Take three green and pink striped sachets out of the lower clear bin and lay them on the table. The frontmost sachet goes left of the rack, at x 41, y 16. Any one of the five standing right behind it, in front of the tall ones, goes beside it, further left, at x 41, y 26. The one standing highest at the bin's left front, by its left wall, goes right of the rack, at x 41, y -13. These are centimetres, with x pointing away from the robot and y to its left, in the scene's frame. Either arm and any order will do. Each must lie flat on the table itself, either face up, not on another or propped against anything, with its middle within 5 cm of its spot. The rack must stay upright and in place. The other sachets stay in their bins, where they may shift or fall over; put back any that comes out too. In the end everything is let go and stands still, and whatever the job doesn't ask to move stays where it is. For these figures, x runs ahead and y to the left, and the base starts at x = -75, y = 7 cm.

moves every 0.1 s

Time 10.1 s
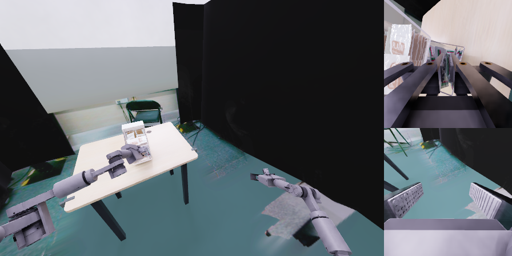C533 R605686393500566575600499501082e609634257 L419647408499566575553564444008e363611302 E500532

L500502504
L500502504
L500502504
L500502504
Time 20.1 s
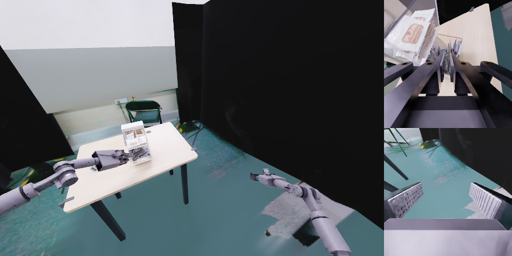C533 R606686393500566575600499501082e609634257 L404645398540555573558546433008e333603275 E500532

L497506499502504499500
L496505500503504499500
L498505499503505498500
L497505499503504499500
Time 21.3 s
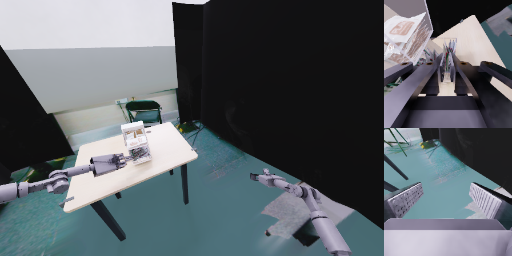C533 R606686393500566575600499501082e609634257 L403650398558542570547553429008e323584282 E500532

L500505502
L501503503
L503502503
L502502502
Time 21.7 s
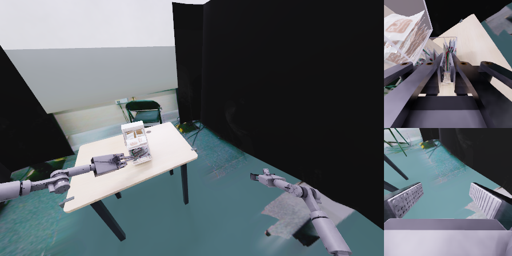C533 R606686393500566575600499501082e609634257 L403651399559541570546554429008e323582285 E500532

L502501502
L502502503
L503502503
L503502503
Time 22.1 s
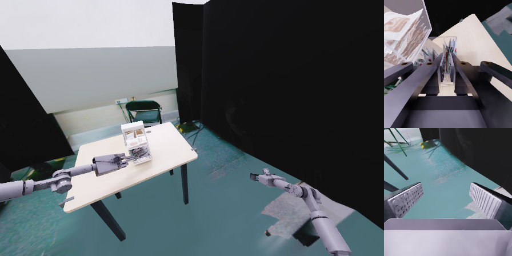C533 R606686393500566575600499501082e609634257 L404651401559541570546554429008e324583286 E500532

L502500502
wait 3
L500501499
L501502499
L502503500
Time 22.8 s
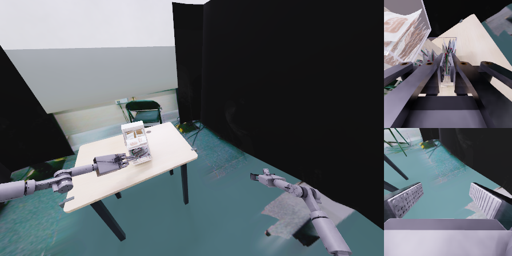C533 R606686393500566575600499501082e609634257 L405652401559541570546553429008e325584286 E500532

L502502501
hold
hold
hold
hold
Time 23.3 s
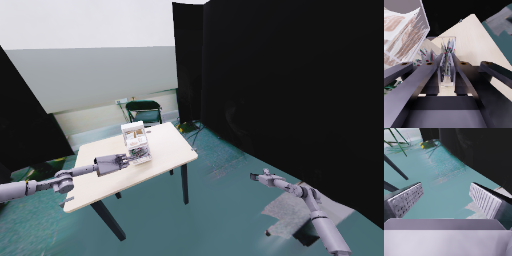C533 R606686393500566575600499501082e609634257 L405652401559541570546553429008e325584286 E500532

L500500500500500500491
L500500500500500500491
hold
hold
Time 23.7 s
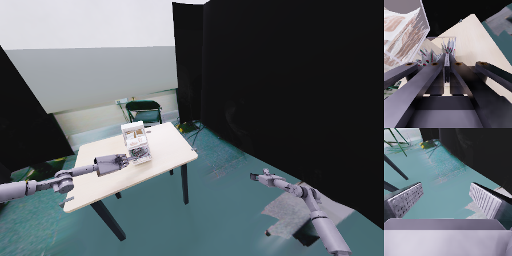C533 R606686393500566575600499501082e609634257 L405652401559541570546553429000e325584285 E500532

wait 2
L505488494
L509476489499500499500
L510471488
L510472488
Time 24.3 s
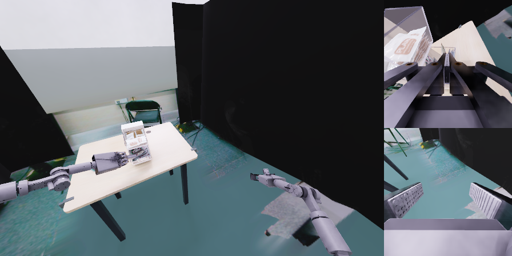C533 R606686393500566575600499501082e609634257 L409643397559542569547552429000e325587280 E500532

L514472490500497501500
L516473493500495503500
L521473499499491506500
L527476503499487510500
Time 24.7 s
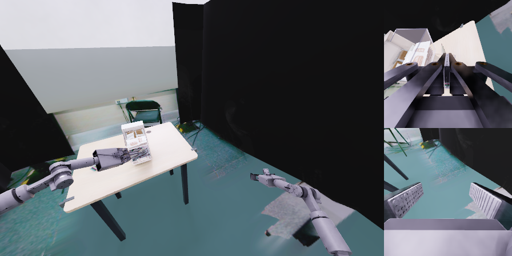C533 R605686393500566575600499501082e609634257 L415635394546549574548556432000e335603275 E500532

L532473505500487510500
L534473505499488510500
L534473505500488511500
L536473505500488511500
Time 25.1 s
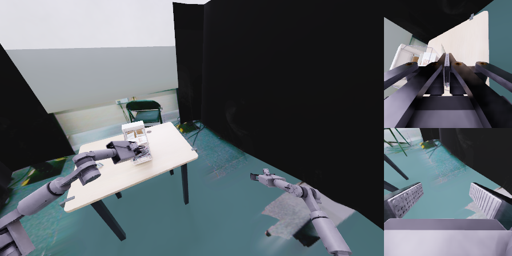C533 R606686393500566575600499501082e609634257 L427625396521557579551563441000e359614292 E500532

L535474505499488511500
L536473505500488511500
L535474505500488511500
L535474505499489512500
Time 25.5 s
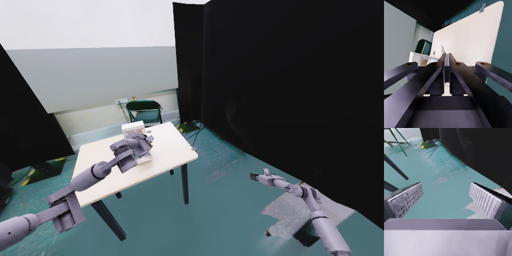C533 R606686393500566575600499501082e609634257 L439616398495560579550571450000e386611313 E500532

L523483503500494507500
L511492501
hold
hold
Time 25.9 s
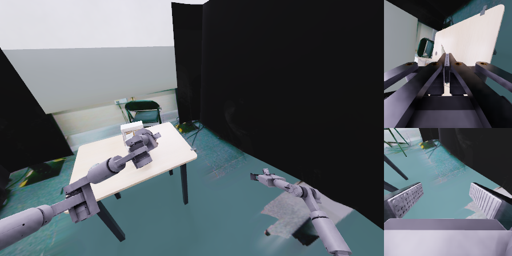C533 R605686393500566575600499501082e609634257 L444613398491560580548573451000e396608318 E500532

hold
L501502502e499500500
L506508507500501501500e500499501
L512516512500502503500e502498502
L517524517500503505500e503497503
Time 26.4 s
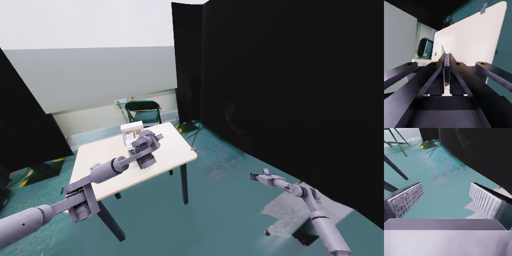C533 R605686393500566575600499501082e609634257 L447618402490560580546574451000e396607318 E500532

L519533522501503506500e504496503
L519540526501503507500e505496504
L515546528500504508500e506495504
L510549531501504508500e505495505
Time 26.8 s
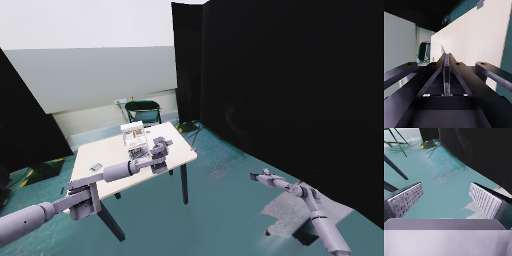C533 R605686393500566575600499501082e609634257 L455636413488557581536579449000e398605320 E500532

L502552532501504509500e506494505
L494552533501503509500e506494505
L486548534502503509500e507495504
L479541535503503509500e506495504
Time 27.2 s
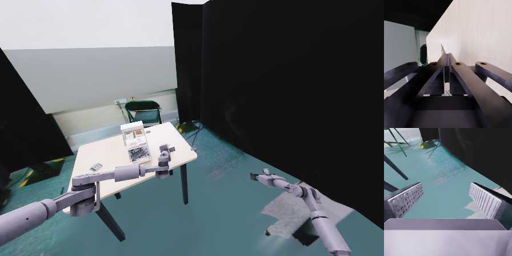C533 R605686393500566575600499501082e609634257 L452657428486554583523583450000e401603322 E500532

L473535534503502508500e506495504
L470526532502502507500e506495503
L469518530502501506500e505496503
L471511527503501505500e505497502
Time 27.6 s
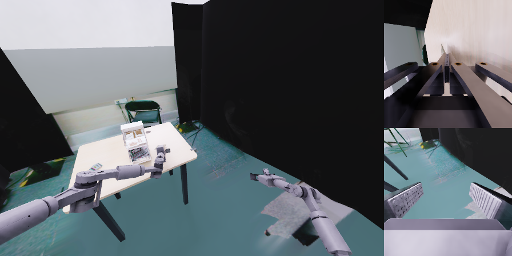C533 R605686393500566575600499501082e609634257 L440668441484550585514587452000e403601323 E500532

L475505522503501505500e504497502
L480503515502500503500e503498502
L489501509e502499501
L496500504e501500500
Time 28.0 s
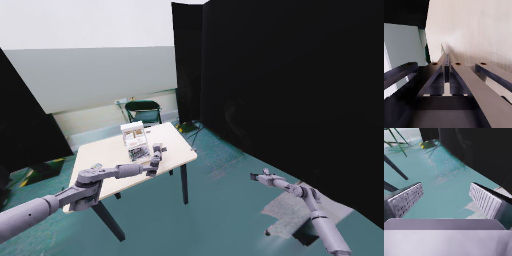C533 R605686393500566575600499501082e609634257 L433669447482547587511588454000e404601324 E500532

hold
hold
hold
hold
L500501499500501501516
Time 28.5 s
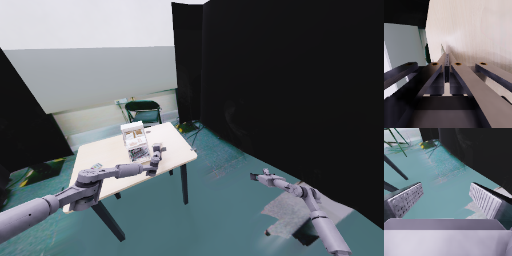C533 R605686393500566575600499501082e609634257 L433669447482547587511588455000e403601324 E500532

L499500499500501501516
L501493490500500501517
L504487480500500500506
L504482471495499498507
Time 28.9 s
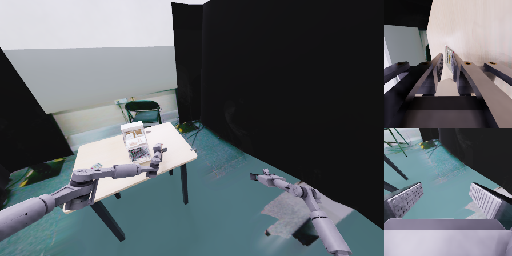C533 R605686393500566575600499501082e609634257 L435666441483548586510588453015e398600325 E500532

L501479465491497497506
L502476463489495496510
L502475462487495495507
L504473462487495494510
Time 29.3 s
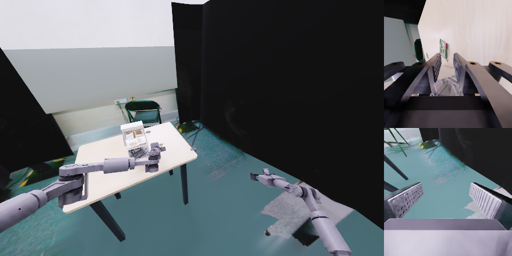C533 R605686393500566575600499501082e609634257 L436656424480564574519577439024e389596327 E500532

L502473462487495495507
L503473462487496495510
L503473463487495495508
L502484479493497497506
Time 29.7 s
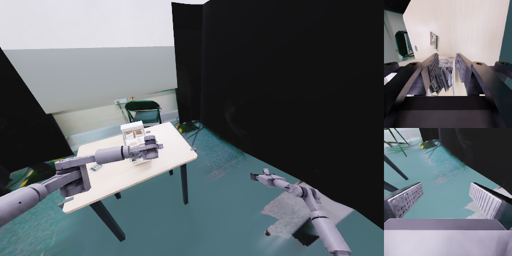C533 R605686393500566575600499501082e609634257 L436646409479578559529563428033e387591330 E500532

L502493496
hold
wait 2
L478504489495498499500e482500496
L440507468486494496500e450500488
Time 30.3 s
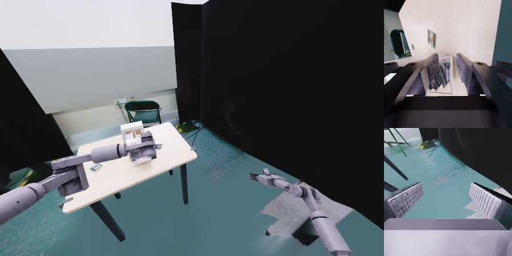C533 R605686393500566575600499501082e609634257 L430647404480582553531557424033e383590329 E500532

L432503464486493495500e444498484
L463499482494496497500e469499490
L491499496
L500500500
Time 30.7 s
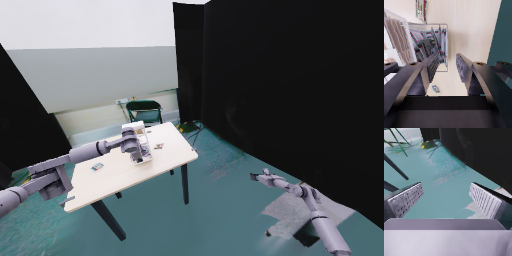C533 R605686393500566575600499501082e609634257 L415647398480587544538549421033e370590326 E500532

hold
hold
L504502504500500500480
L508505508500500500480
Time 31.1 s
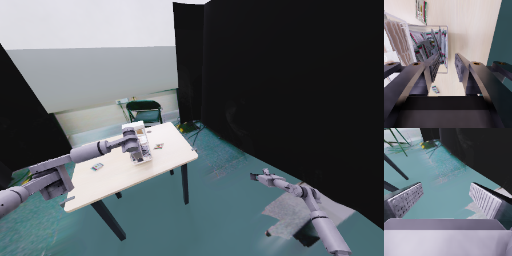C533 R605686393500566575600499501082e609634257 L417648399480587544538549421019e371590326 E500532

L508504507500500500485
L508504506
L509505508
L507504507
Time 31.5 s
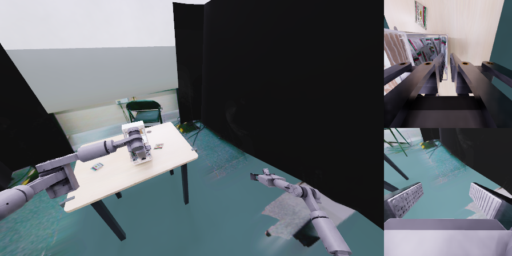C533 R605686393500566575600499501082e609634257 L420650401480588544538548421011e375590328 E500532

L505506506
L504508507
L501510507
L498511506
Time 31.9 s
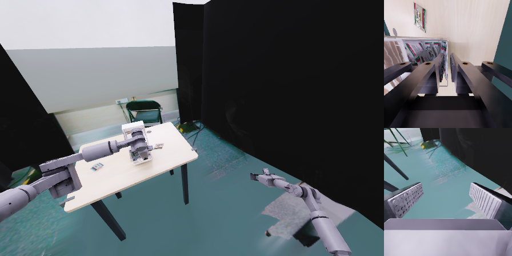C533 R605686393500566575600499501082e609634257 L421653404480587544538548421011e377591328 E500532

L498507503500500500488
L500502501500500500488
L500500500500500501494
hold
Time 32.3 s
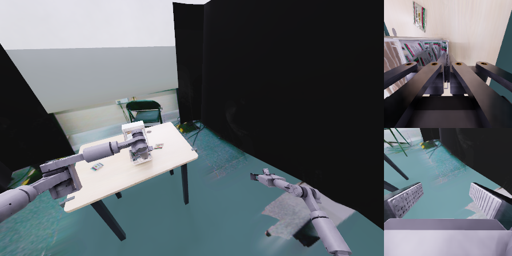C533 R605686393500566575600499501082e609634257 L421654405480587544538549421000e377591328 E500532

hold
hold
L503489494
L506477489
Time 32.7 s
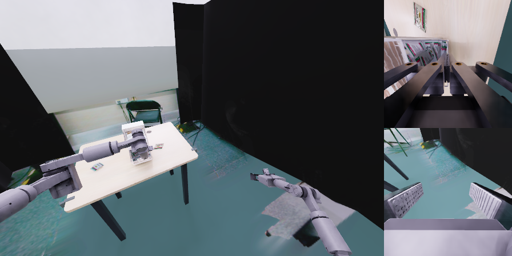C533 R605686393500566575600499501082e609634257 L422651403480587545537549421000e377590328 E500532

L508472488
L507472487
L500472486501501500500
L492472485502503500500
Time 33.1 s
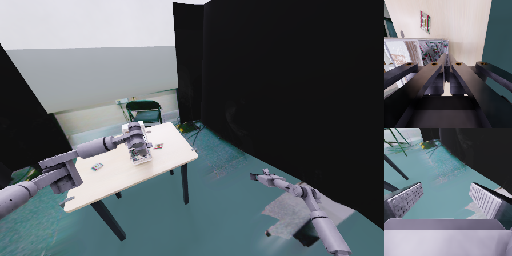C533 R605686393500566575600499501082e609634257 L423639397481587546536550421000e375587329 E500532

L477472481503505501500
L465471479505507502500
L460471478505507502500
L460472477505507502500
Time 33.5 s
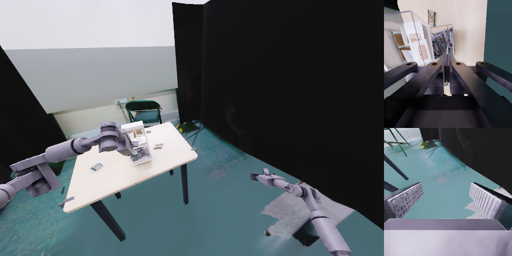C533 R605686393500566575600499501082e609634257 L410627388484583553527556421000e359585324 E500532

L461471478505507502500
L460471477505507502500
L476483487503504501500
L491496496e495503493
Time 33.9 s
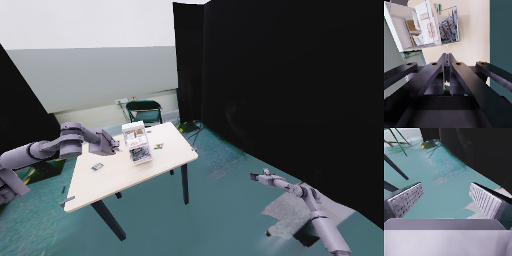C533 R605686393500566575600499501082e609634257 L397618381486580559520560423000e344581316 E500532

Le503506499
hold
hold
hold
L499503504501498500500e501502500
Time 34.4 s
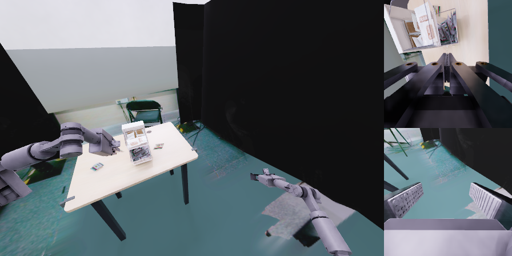C533 R605686393500566575600499501082e609634257 L397618382486580559520561423000e345582315 E500532

L496509512503495499500e500503498
L490517522505492498500e497504495
L482524532507489498500e496505492
L474531537510488500500e495507491
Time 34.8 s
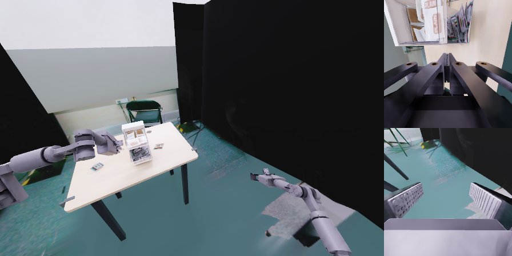C533 R605686393500566575600499501082e609634257 L392625393480574564532567433000e344584313 E500532

L468537539512489502500e494508489
L463541538513491504500e494508487
L462542534513495506500e494508487
L463544527511500507500e493508486
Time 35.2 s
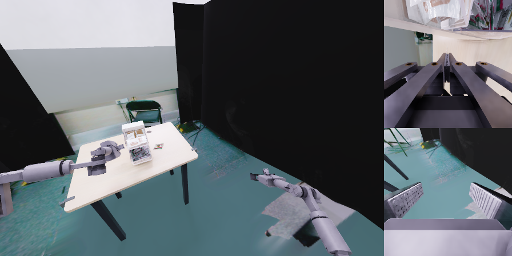C533 R605686393500566575600499501082e609634257 L378641409470559575535580451000e341587308 E500532

L467545520509504508500e493508485
L471545511507506509500e494507486
L477544503504508508500e495506488
L483540498501508507500e495505489
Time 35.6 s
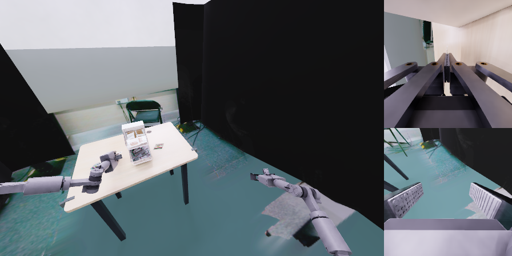C533 R605686393500566575600499501082e609634257 L368659414472548583521588457000e339590303 E500532

L487532495499507506500e497504492
L493520496499505504500e498502495
L496508498e500501498
hold
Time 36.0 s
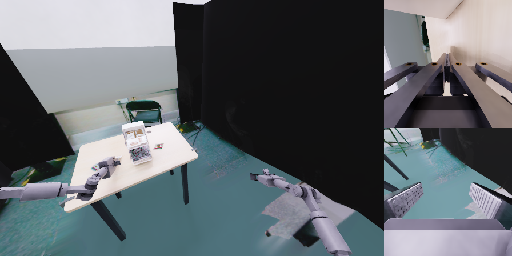C533 R605686393500566575600499501082e609634257 L365667413475547584514588455000e338591300 E500532

hold
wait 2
L501499500500499499516
L501499501501499499516
L505491489501500500516
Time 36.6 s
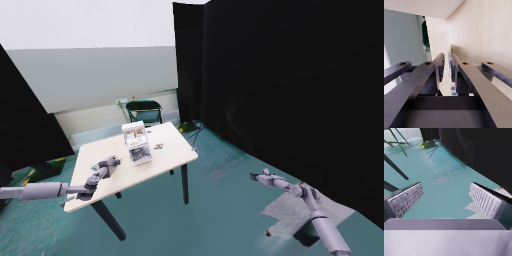C533 R605686393500566575600499501082e609634257 L365666412475547585515588456012e337591300 E500532

L508484476500500500506
L511477466500500499516
L511471460500499500516
L513469457499500500526
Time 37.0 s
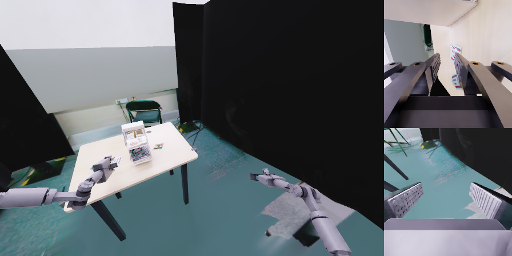C533 R605686393500566575600499501082e609634257 L371655397475547585515588456030e332588295 E500532

L514469458500500499517
L507482476500500499511
L502497493
hold
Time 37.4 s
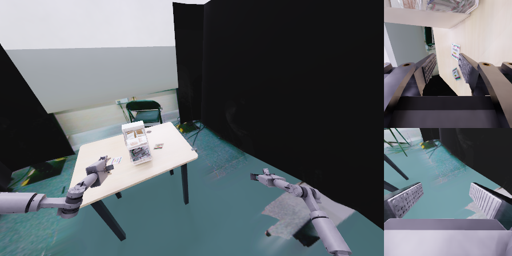C533 R605686393500566575600499501082e609634257 L373649389475547585515588456042e329586292 E500532

hold
hold
hold
hold
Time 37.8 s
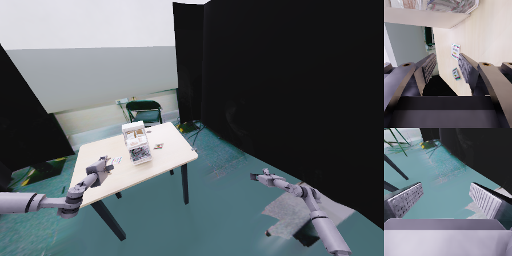C533 R605686393500566575600499501082e609634257 L373649389475547585515588456042e329586292 E500532

hold
hold
hold
hold
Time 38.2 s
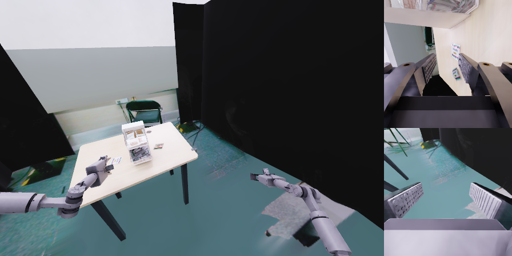C533 R605686393500566575600499501082e609634257 L373649389475547585515588456042e329586292 E500532

hold
hold
hold
hold
